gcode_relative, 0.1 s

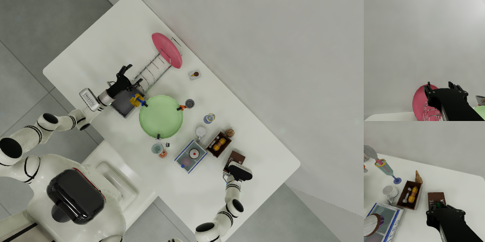R 467 -368 58, 47 13 -88, 29 -96 1, 18. L 447 217 212, 94 -17 29, -18 -98 1, 67. Camera 368 -105 1354, 6 4 -100, 68 -73 1

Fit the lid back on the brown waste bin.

T1 G91 G1 X1.9 Y11.1 Z11.3 A-0.4 B-0.2 C-2.4 S4.7
